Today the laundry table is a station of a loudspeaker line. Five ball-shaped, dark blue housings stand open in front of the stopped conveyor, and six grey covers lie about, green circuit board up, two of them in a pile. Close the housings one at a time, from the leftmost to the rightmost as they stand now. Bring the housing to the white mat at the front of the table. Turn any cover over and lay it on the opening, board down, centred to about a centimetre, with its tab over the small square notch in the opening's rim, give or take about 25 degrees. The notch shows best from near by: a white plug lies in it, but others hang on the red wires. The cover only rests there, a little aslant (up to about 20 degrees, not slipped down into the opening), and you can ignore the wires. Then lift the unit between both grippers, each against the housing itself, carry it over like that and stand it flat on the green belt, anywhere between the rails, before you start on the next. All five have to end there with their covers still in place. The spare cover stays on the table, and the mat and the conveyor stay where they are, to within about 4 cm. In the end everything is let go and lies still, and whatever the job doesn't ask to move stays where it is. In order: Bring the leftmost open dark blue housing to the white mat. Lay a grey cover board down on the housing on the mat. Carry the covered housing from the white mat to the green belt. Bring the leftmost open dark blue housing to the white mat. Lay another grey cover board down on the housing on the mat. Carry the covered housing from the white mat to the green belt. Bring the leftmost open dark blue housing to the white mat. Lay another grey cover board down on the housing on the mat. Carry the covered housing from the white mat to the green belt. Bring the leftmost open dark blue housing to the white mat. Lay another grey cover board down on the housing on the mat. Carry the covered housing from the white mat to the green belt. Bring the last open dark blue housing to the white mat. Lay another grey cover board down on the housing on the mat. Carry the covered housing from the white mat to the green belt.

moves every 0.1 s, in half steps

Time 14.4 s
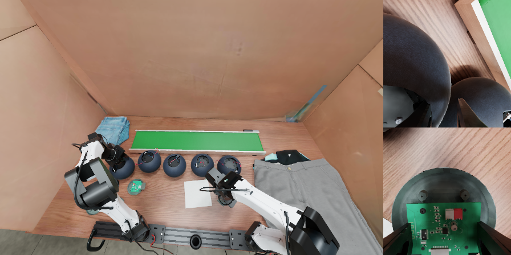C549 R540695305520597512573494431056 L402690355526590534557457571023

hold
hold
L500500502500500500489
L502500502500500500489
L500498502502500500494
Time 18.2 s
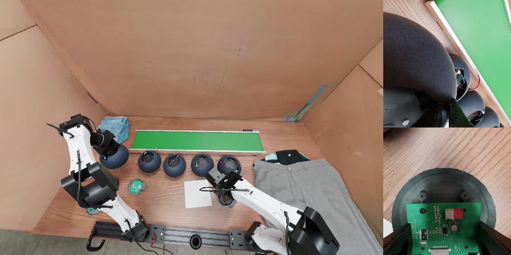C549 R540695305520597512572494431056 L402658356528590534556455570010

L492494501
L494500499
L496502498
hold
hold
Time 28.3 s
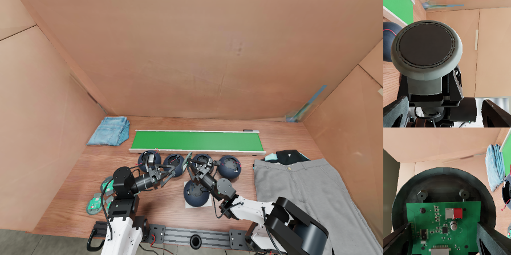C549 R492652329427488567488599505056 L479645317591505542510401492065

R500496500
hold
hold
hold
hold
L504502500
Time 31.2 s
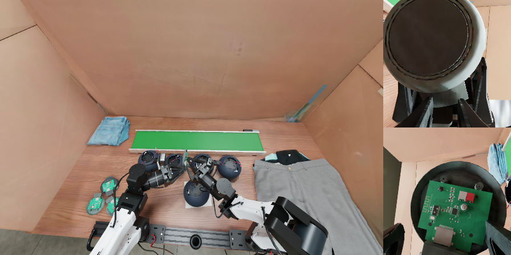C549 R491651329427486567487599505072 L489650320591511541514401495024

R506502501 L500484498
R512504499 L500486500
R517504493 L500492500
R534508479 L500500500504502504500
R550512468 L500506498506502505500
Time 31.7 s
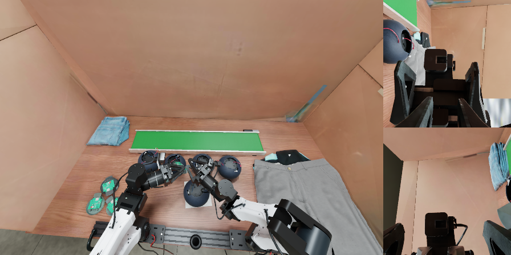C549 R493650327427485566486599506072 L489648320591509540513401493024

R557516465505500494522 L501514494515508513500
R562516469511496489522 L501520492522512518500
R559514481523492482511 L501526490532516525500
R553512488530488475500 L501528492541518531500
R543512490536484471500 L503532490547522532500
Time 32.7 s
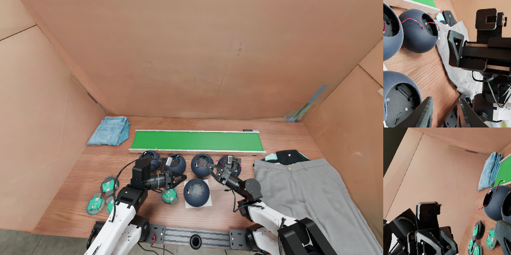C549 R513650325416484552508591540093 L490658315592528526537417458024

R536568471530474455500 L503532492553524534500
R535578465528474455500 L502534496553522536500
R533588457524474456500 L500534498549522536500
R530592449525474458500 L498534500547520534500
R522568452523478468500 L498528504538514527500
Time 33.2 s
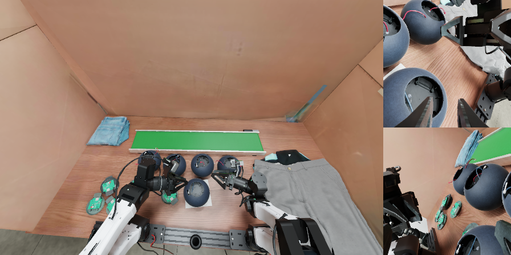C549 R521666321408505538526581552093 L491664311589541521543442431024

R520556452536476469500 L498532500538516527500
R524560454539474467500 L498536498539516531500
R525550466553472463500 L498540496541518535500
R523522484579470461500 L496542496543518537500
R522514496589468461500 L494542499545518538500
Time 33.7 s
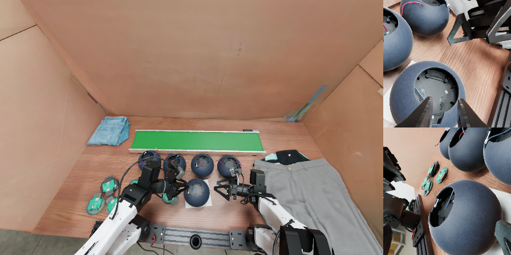C549 R525680312405521524531576557093 L492670309583552520541467415024

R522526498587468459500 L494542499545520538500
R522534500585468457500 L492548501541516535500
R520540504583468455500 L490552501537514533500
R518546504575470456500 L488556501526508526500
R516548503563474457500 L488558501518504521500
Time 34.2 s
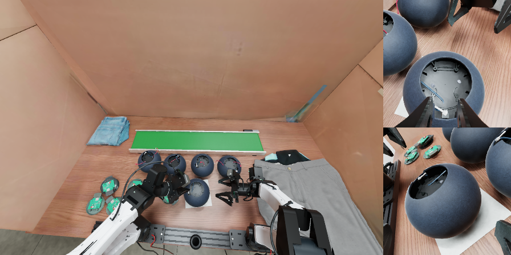C549 R528685311408534517530539587093 L492675308576560523534493406024

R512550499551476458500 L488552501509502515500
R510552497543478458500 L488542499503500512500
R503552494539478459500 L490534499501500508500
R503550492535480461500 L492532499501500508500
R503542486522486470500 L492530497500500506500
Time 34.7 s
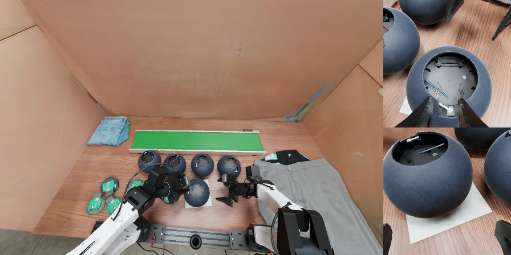C549 R528692311415550516522506597093 L492677308575562525534497406024

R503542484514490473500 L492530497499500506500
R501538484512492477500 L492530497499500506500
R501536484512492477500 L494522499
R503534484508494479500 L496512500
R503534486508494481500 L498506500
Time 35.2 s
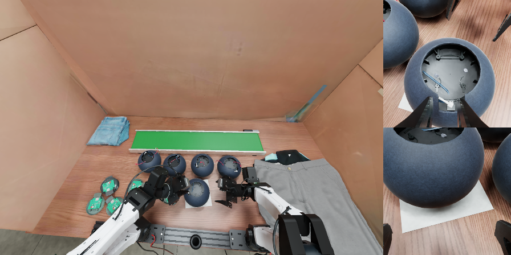C549 R527697310421559516514492599093 L491680308573563525534498406024

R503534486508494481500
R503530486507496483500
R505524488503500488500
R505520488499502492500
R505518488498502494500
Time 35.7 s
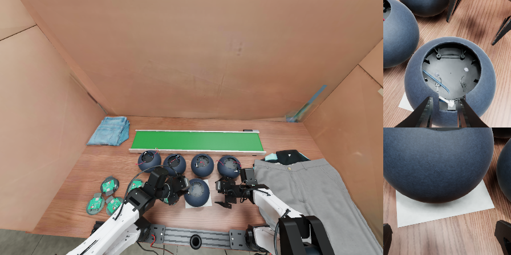C549 R527699310424563517511486598093 L491681308573564525534498406024

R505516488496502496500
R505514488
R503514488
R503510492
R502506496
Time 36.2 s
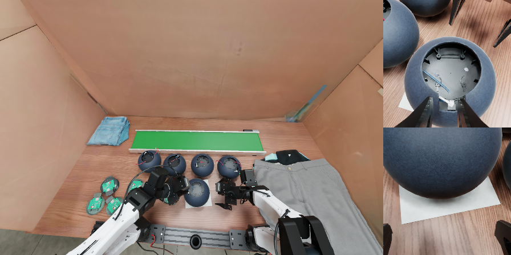C549 R527701308425564517511487599093 L491681308573564525534498406024

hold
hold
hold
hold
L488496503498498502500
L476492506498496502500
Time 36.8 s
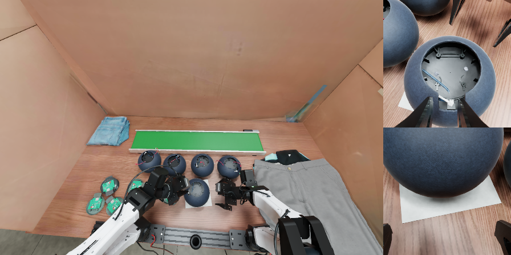C549 R527701308425564517511487599093 L490681308572565525534497406024

L453482516496492504540
L438464525498490504540
L450450528506494501521
L452442530510498499500
L444446529508498501500
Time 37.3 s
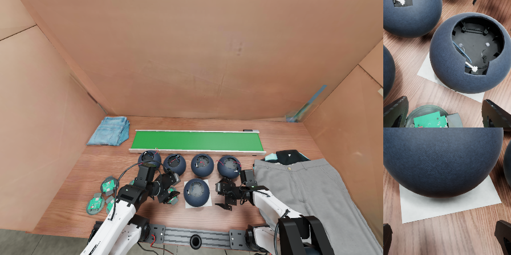C549 R527701308425564517511487599093 L478680310566570527544494411065

L435444534506496503500
L454452528510502501500
L452454530510502503500
L444454529508498503500
L431450536506494505500
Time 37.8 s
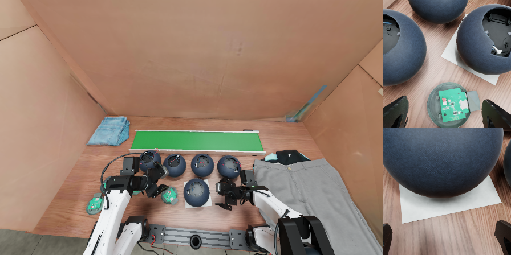C549 R527701308425564517511487599093 L463674315559575530553492416065

L448456528508498505500
L448456530508500505500
L438456529506496505500
L425454536507492507500
L442462529507496507500
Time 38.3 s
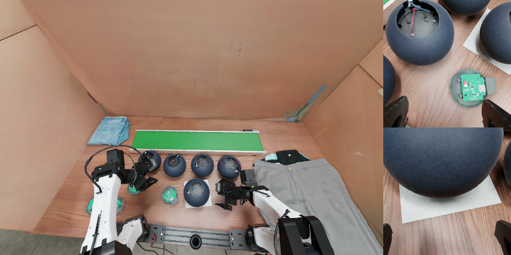C549 R527701308425564517511487599093 L450669321554577533559492420065

L448466524507498507500
L451468520505496508500
L450470522505496508500
L455474518502496506500
L461476515502496506500
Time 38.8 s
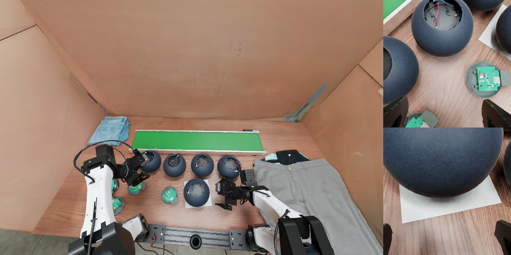C549 R527701308425564517511487599093 L442665324550579534562495422065

L471478512502496506500
L475480510
L477480508
L475482510500496502500
L475480510
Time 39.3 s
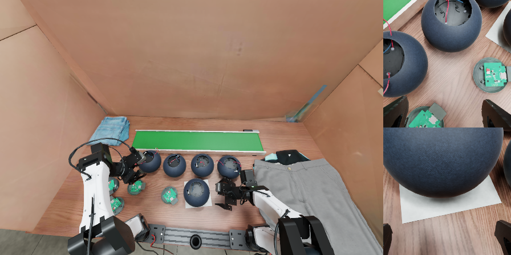C549 R527701308425564517511487599093 L438664325548580535563496423065

L477480510500496502500
L481482508
L486484505
L490486505
L490486505
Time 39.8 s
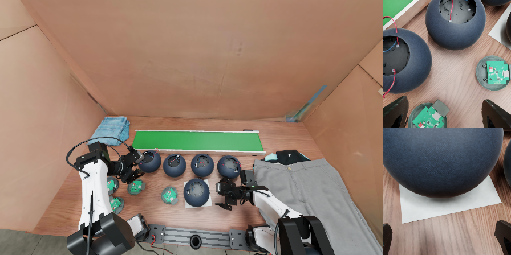C549 R527701308425564517511487599093 L436663326547581535564496423065

L492486505
L494490502
L498494502
L498496502
hold
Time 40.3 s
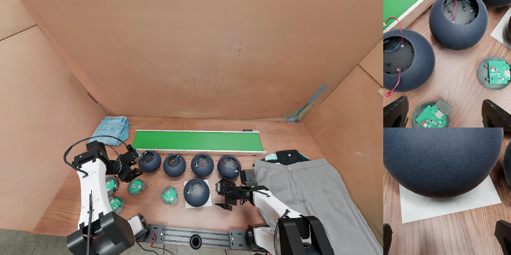C549 R527701308425564517511487599093 L435662327546581536564497424065

hold
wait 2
R496488500500502498500
R494476500
R484452501495508492500
R477434508491512489500
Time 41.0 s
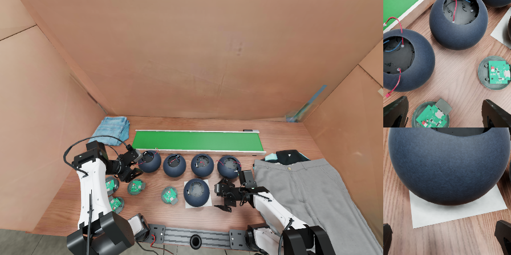C549 R526699306425565515510489599093 L435662327546581536564497424065

R480432522495514488500
R474432528495522484500
R466436521488526481500
R462434523488528479500
R454440528486536475481
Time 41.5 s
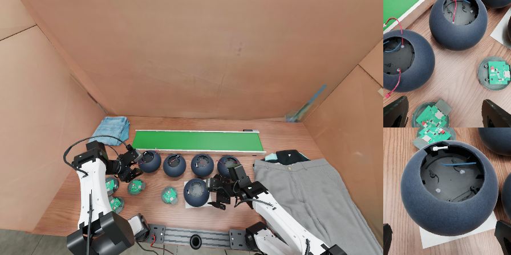C549 R517686305432572514513493599093 L435661327547581536564497424065

R446452527484542471481
R460468527486540475490
R458484532484546471500
R446490531483546467500
R456488530490538475500
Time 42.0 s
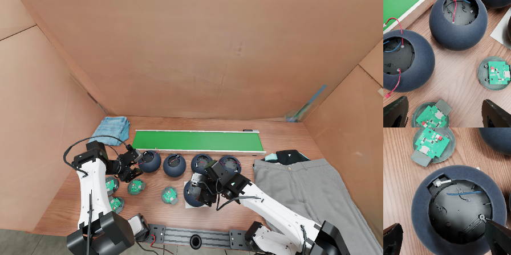C549 R504680305448584513526502597075 L435661327547581536564497424065

R454490532492542475500
R444490531490542473500
R450490530494534478500
R448492530494538478500
R442492525490540473500
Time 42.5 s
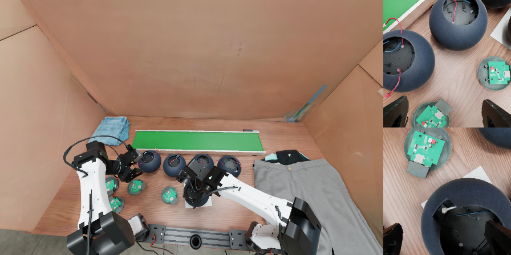C549 R493680306468594511545505589075 L435661327547581536564497424065

R446492527494532480500
R442502527494532480500
R438506525492534477500
R442506523496528480500
R446522523496528480500
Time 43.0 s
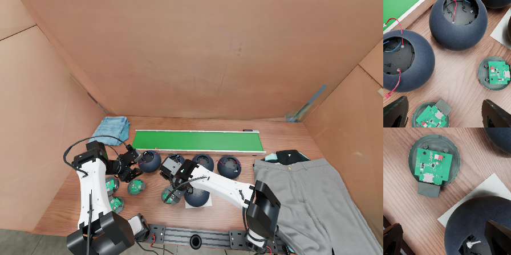C549 R480683307483599504559506581075 L435661327547581536564497424065

R452524522496528480500
R448530522497526482500
R461526517499522486500
R469520517501518488500
R473516518501516490500
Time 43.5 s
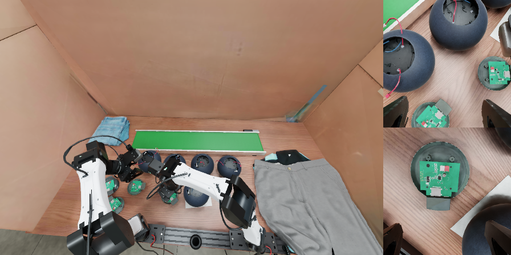C549 R472688308493600500568505573075 L435661327547581536564497424065

R475518518501512490500
R481518516501510490500
R483516515503508492500
R483514513503508492500
R487512513503506492500
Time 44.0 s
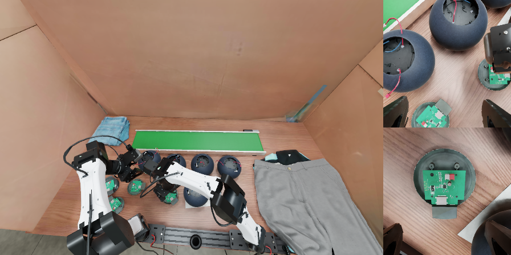C549 R468691308497600497572504569075 L435661327547581536564497424065

R487514513503506492500
R487514515503506492500
R489510515503506494500
R493508515506504496500
R497504512506502496500
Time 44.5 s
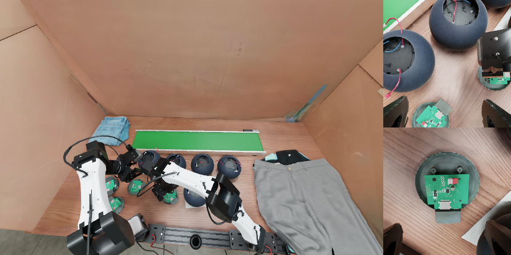C549 R467693308499600496574503567075 L435661327547581536564497424065

R499502512506502496500
R499502512506500496500
R499502514506500496500
R499504512
R501506508
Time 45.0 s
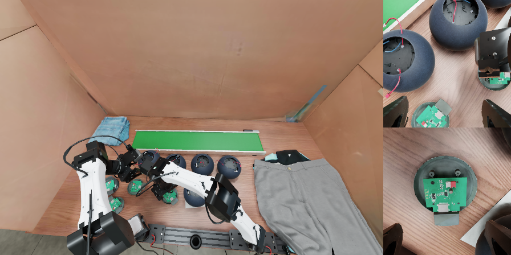C549 R466693309500600498574501567075 L435661327547581536564497424065

R500504504
R500500502
hold
hold
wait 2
R500516498 L486498499
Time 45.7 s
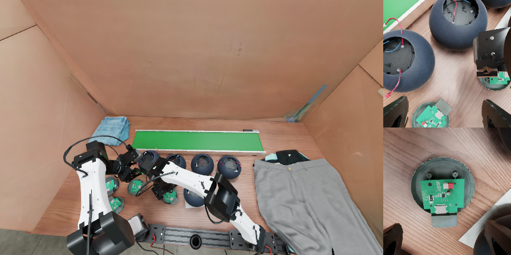C549 R466693310501600499574500567075 L435661327547581536565496424065

R500532498 L470496500
R506562496 L446492504
R511588493498498496500 L430488506
R517574491496498494500 L448492506506506503500
R519554488496498494500 L460494505506508505500
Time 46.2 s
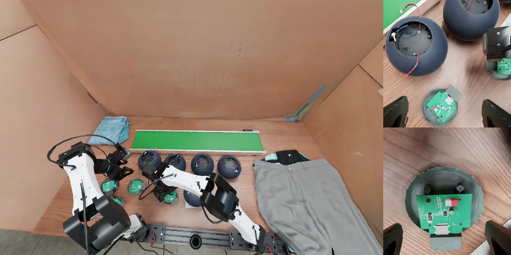C549 R466703310500600500574500567075 L424660327547581536567494426065

R513538491 L466492503506508503500
R511528493 L474494502504506504500
R511520491 L486500503504506502500
R511516491
R509516493
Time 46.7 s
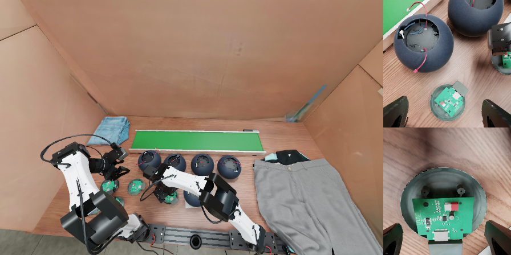C549 R466705310500600500574500567075 L420659327546581536565496424065

R511516493
R509516493
R509510493
R504504496
R502510498
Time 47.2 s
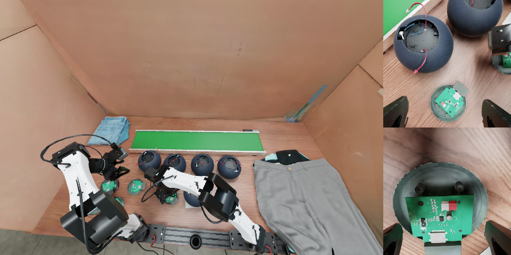C549 R467707309501600499574500567075 L420659327547581536564497424065

R498518500
R500528498
R502536498
R506532498
R506522498
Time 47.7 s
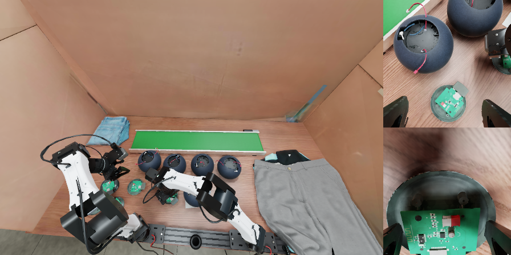C549 R467711310500600500574500567075 L420659327547580536564497424065

R504512498498498496472
R504512498498498496472
R502512496498498498486
R504512496498498498491
R504512498498498498491
R504512498498498498491
R504512498
R504512498
R502506498
R500500500
R492472503
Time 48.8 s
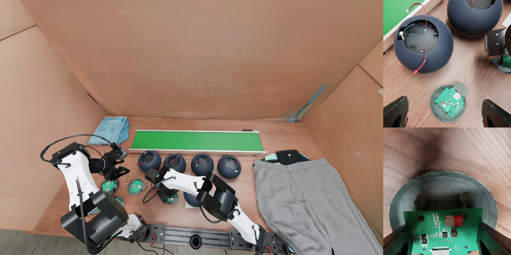C549 R467711310501600499574500567056 L420659327547580536564497424065

R485446507
R477440512
R477434512503498508490
R490440505
R494442502
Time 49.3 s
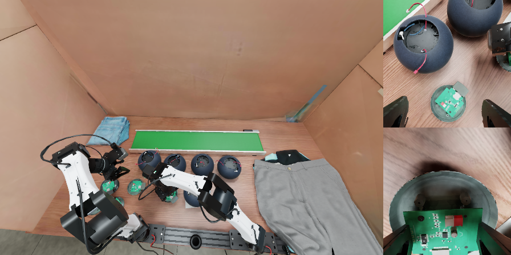C549 R467704309505600498574498567056 L420659327547580536564497424065

R490438505503500508490
R489436507505500510490
R489436507505500510490
R489440507505500512490
R487438507505500512490
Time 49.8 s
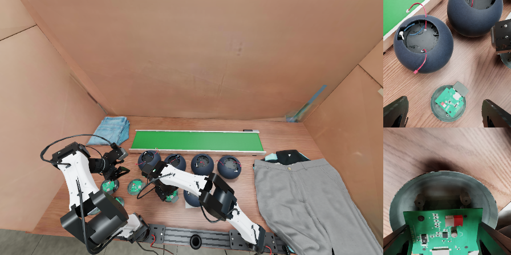C549 R468701309507600496574497567056 L420659327547580536564497424065

R489434507507500511490
R489432507507500513490
R489432507507500513490
R489436507505500514490
R487442507505500514490
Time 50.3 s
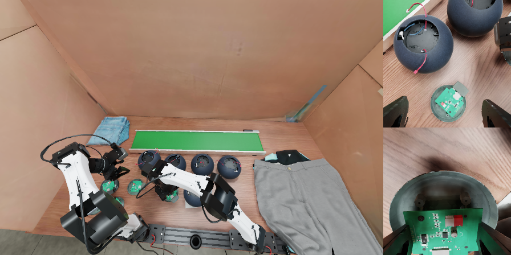C549 R468699309507600496574497567056 L420659327547580536564497424065

R487446507507500513490
R487446507507500513490
R487446507507500513490
R487448507505500514490
R489454507505500512490
R492472505502500506490
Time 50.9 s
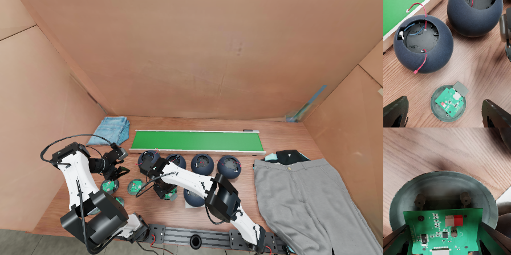C549 R467692310501600499574500567056 L420659327547580536564497424065

R500492502
R502504500
R502506500
R502506500
R502506500
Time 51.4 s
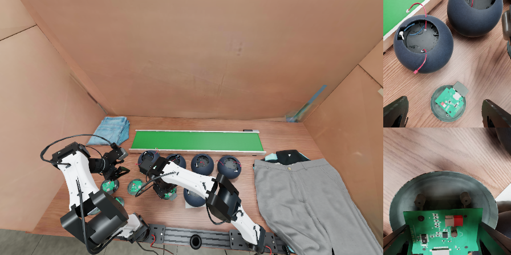C549 R467691310501600500574500567056 L420659327547580536564497424065

R500506500
R500506500
R500506500
R500506500
R500506500
R500506500
R500506500
R500506500
R500506498
R500506498
R500506500
R502506500
R500504500
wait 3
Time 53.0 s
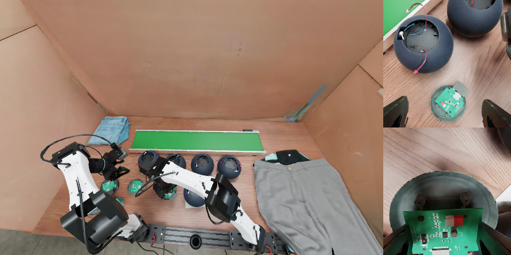C549 R466692309501600499574500568056 L420659327547580536564497424065

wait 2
R502498502500502504490
R504494504501504508490
R512488503497508516490 L506498498500494500500
R518478504496514526490 L512496497502490498500
R527454510495520537490 L526494494503480490500
R527438514496524545490 L539494489505472484500
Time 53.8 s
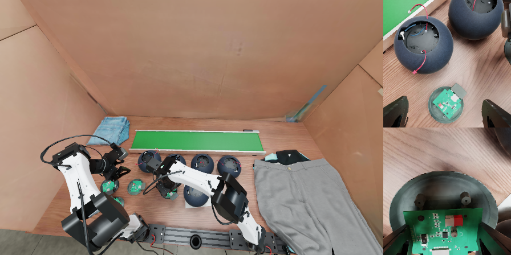C549 R468692311488599498577511563056 L421659327546579539569496427065

R529438510494528547490 L551492488504466476500
R529448506492528547490 L555492487501462468500
R530454502488528545490 L559492487499462460500
R530456500488526545490 L563492489498462456500
R530454500488526547490 L563490489498464452500
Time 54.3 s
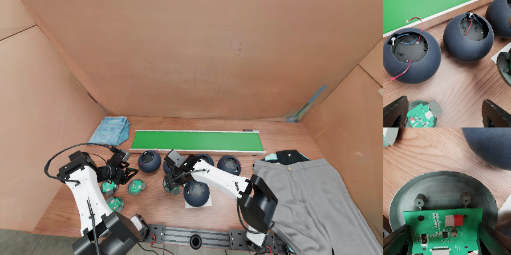C549 R472684315460592500579534551056 L429657324549571550581485443065

R528452500488526547490 L565488489498466450500
R528452498486526547490 L565488489498472448500
R528456498484526547490 L565490489496474446500
R530458498484526547490 L567490488493480444500
R532458497484524547490 L567488488493484442500
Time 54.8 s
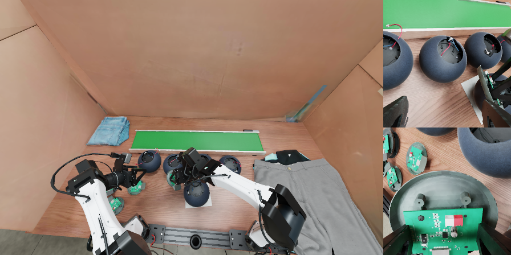C549 R476676320431572508570562536056 L441654322557555561582457462065

R532458495484524546490 L567488488491488443500
R532460495482524546490 L567488486489490443500
R530460496482524546490 L567488484485494441500
R532464495482524546490 L565490483483496441500
R532466495480524546490 L563490485479502442500
